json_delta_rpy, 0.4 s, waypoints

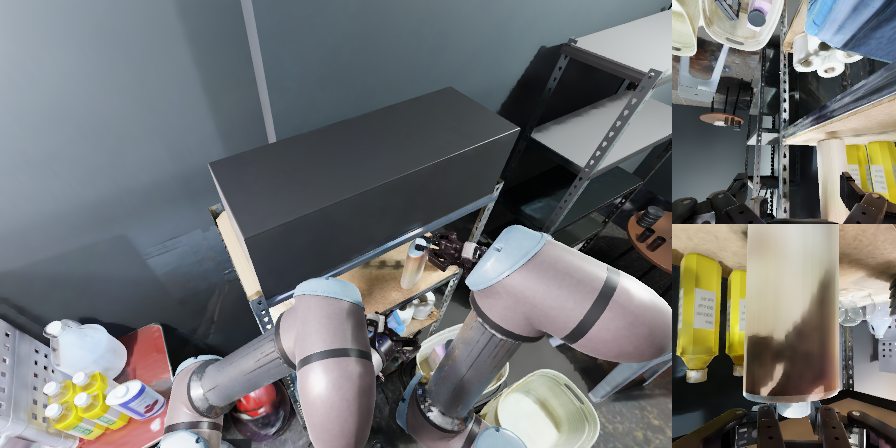R 530 -244 211, 42 91 -5, -91 42 1, 31. L 349 -190 81, 69 -65 -31, 68 73 0, 87. Camera -80 -4 989, 66 1 -75, -1 -100 -2

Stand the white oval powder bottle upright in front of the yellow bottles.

{"right": {"position": {"x": 14.2, "y": -0.9, "z": -6.6}, "rotation": {"roll": -0.1, "pitch": 0.0, "yaw": 0.0}, "grip": 0.00}, "left": {"position": {"x": 0.2, "y": -0.1, "z": 0.2}, "grip": 1.00}}
